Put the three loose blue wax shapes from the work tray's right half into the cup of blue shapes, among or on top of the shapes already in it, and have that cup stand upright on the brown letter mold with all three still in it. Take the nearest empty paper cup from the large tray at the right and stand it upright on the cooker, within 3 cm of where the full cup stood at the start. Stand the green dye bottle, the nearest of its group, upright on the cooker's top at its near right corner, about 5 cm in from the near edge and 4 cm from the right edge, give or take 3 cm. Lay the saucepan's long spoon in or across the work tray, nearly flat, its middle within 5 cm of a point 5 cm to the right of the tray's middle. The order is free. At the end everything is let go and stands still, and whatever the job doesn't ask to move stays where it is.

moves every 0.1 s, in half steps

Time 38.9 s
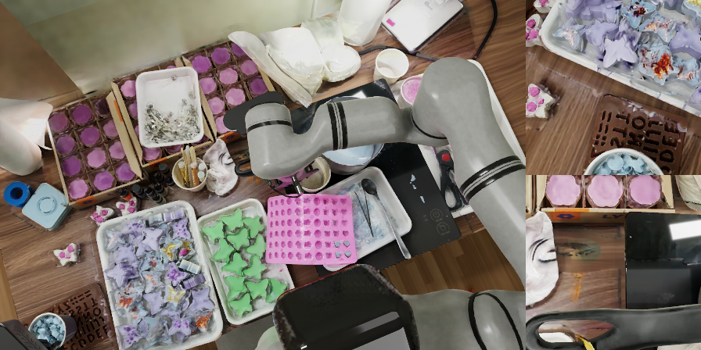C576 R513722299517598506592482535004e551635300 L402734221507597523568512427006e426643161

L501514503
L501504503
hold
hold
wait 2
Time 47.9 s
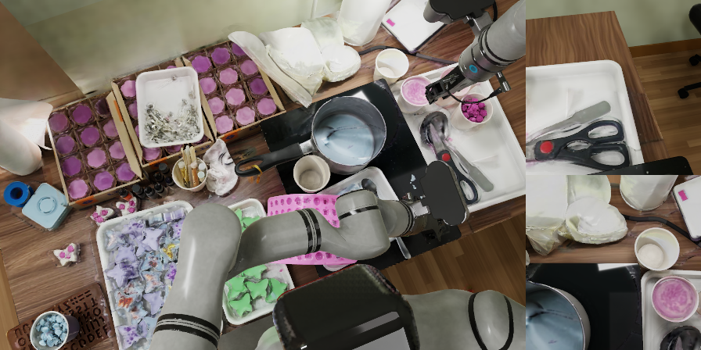C576 R574697332497600508593500536019e617620292 L582726281561579512519501402015e480647259

L501502496
hold
hold
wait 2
L501502498497500501518
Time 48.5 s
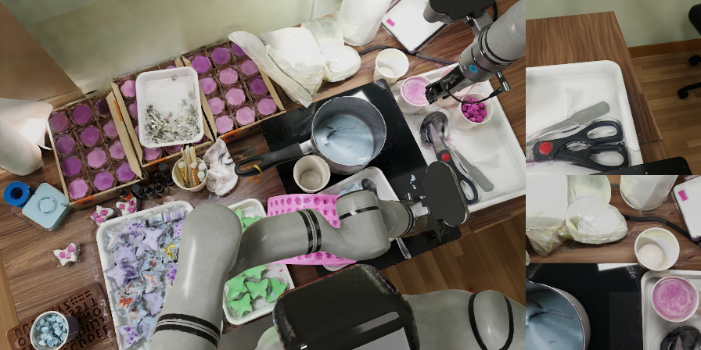C576 R574697332497600508593500536019e617620292 L582726281561579512519500402016e481647259

L501502498499500502518
L499500497500500500514
L500496500e502476511
L485476501e484458520
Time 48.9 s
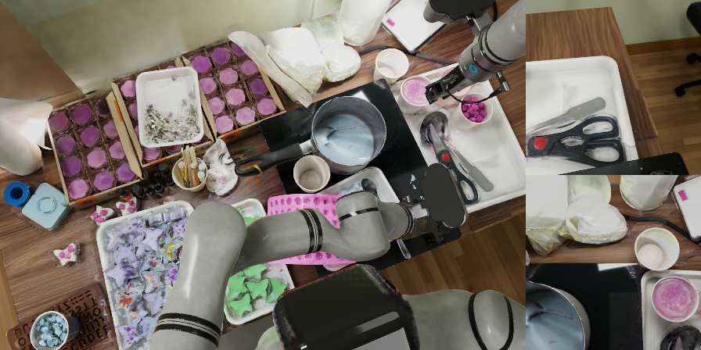C576 R574697332497600508593500536019e617620292 L581726279560579511519499402031e480644260

L471452503
L442440507504496501500
L416438511502492505500
L397444521501490509500
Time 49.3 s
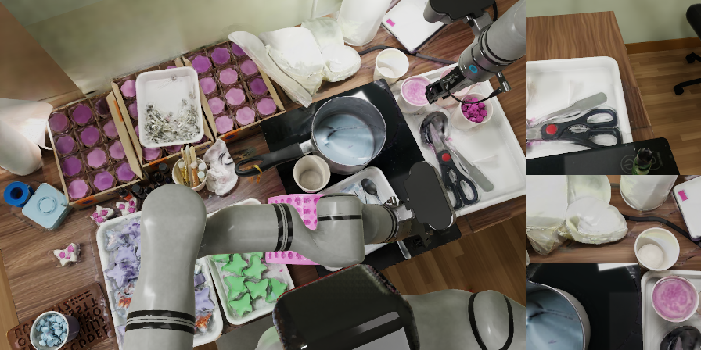C576 R574697332497600508593500536019e617620292 L572716277559580512521499402031e470636264

L391452527501486509500
L396460525499486508500
L403462523499488508500
L424470518500488506500
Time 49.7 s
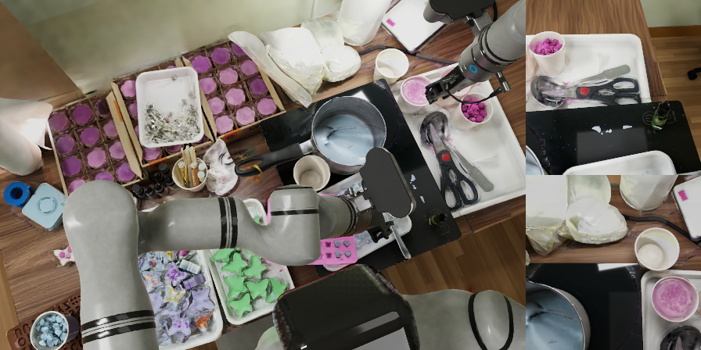C576 R574697332497600508593500536019e617620292 L549707281552584516530499405031e454626264

L440476515501490504500
L470486508
L489494507
hold
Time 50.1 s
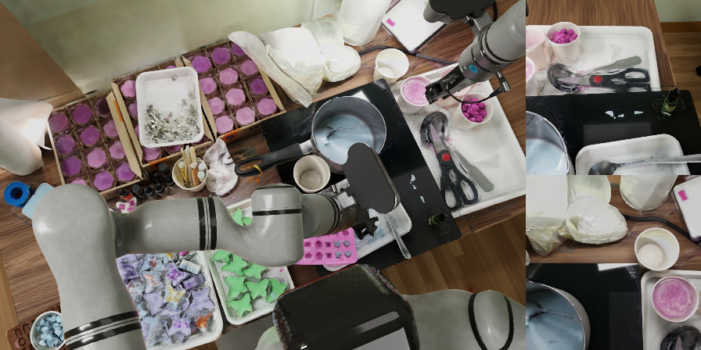C576 R574697332497600508593500536019e617620292 L544706282550585517533500406031e450623263

L499496504
L501496504
L501498503
hold
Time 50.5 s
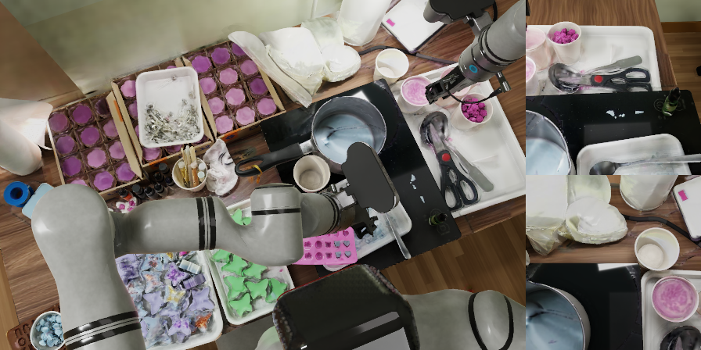C576 R574697332497600508593500536019e617620292 L543705282550585517533500406031e449623262

hold
hold
hold
hold
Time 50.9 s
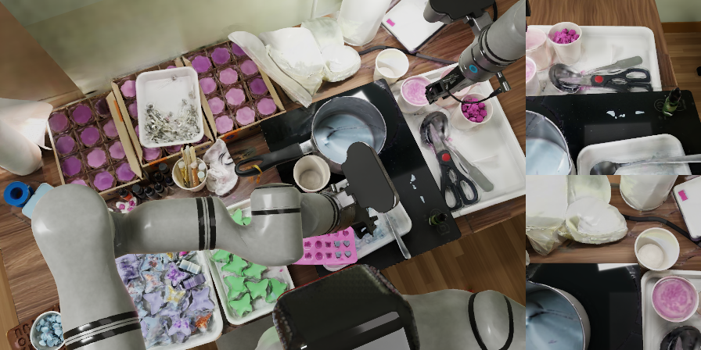C576 R574697332497600508593500536019e617620292 L543705282550585517533500406031e449623262

hold
hold
hold
hold
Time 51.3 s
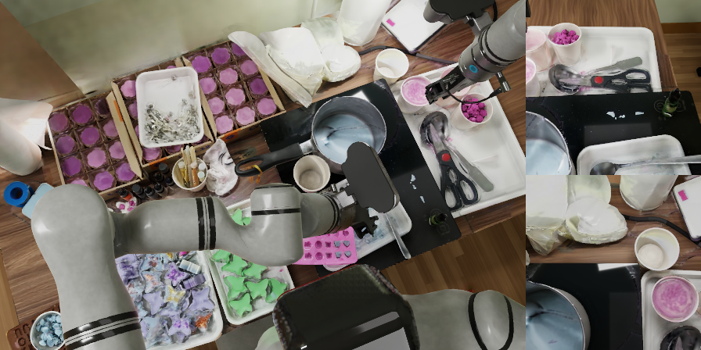C576 R574697332497600508593500536019e617620292 L544705282550585517533500406031e449623262

done
